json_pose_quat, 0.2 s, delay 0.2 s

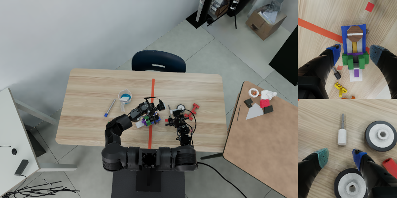R 309 -162 38, 67 22 -71, 32 -95 0, 38. L 299 -28 112, 9 -27 -96, -94 -34 1, 47. Camera -41 -6 1324, 35 1 -94, 2 -100 -1
{"right": {"position": [0.309, -0.162, 0.038], "rotation": [0.060, -0.912, -0.148, -0.379], "gripper": 0.038}, "left": {"position": [0.299, -0.028, 0.112], "rotation": [0.085, 0.811, -0.567, 0.114], "gripper": 0.047}}

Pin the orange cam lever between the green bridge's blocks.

{"right": {"position": [0.319, -0.158, 0.029], "rotation": [0.059, -0.912, -0.145, -0.379]}}
